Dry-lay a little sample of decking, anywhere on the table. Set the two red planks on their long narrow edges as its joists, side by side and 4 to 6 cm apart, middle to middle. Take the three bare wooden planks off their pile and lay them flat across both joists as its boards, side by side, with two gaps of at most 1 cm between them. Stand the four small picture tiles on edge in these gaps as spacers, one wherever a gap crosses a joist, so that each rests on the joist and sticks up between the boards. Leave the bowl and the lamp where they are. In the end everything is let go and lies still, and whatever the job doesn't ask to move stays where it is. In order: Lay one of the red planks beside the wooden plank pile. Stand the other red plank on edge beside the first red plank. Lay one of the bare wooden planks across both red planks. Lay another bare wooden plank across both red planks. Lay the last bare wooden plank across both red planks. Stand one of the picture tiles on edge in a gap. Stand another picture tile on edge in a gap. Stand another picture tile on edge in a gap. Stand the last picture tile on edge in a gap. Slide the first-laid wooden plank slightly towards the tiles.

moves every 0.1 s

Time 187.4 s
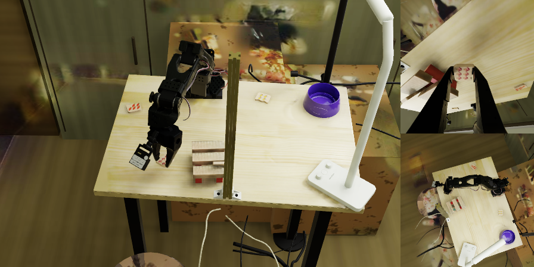C547 R477734443491596474420509560023

R512486498485490506500
R513488498483489507500
R514489498482489508500
R515490499480489508500
R516491499479488509500
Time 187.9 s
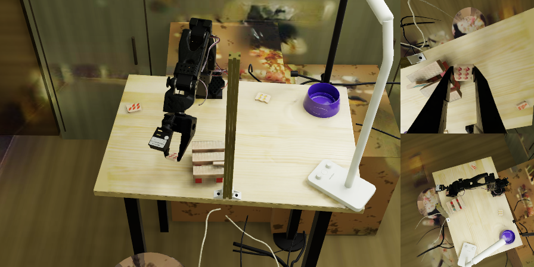C547 R483728441486580441409514539023

R516493500479488509500
R516495500480489508500
R516496500481490508500
R516496500480490508500
R514499501482491507500
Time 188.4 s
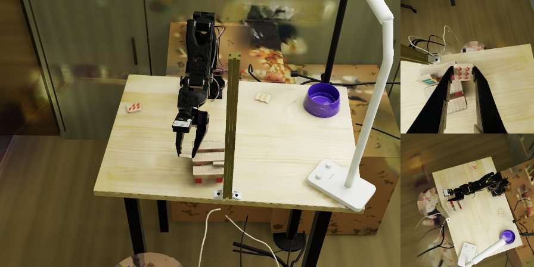C547 R490726440490549414402510517023

R513501502484492507500
R513501502485493506500
R513504503487493506500
R510504503488494505500
R509504503490495504500
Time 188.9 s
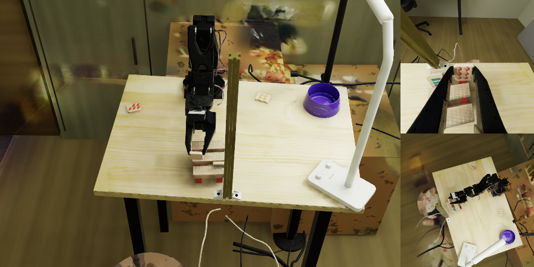C547 R495724441496522403400504505023

R507505502494496503500
R506505501496497502500
R503504499497498501500
R502502498497499500500
R501501499
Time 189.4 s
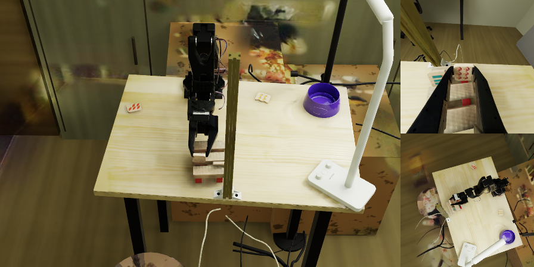C547 R497727441498514401400501502023

R501500499
R501500499
R501500499
R501499499
hold
